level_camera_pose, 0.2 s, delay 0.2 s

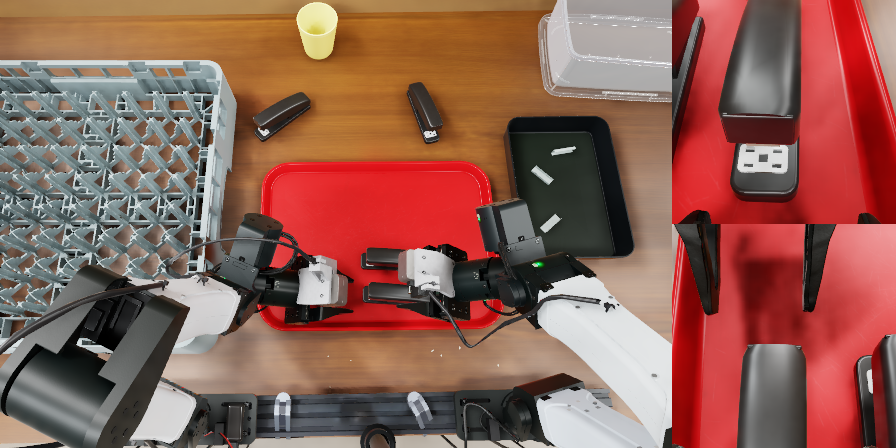R 106 703 123, -74 67 2, 5 2 100, 55. L 13 744 118, 88 48 -4, -4 0 -100, 47. Camera 785, 0 95 31, 100 0 0
R527676281426567502505502600055 L503686279588548496496500400047

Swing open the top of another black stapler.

R526674281422563502504502600055 L504686280587548496496498400048
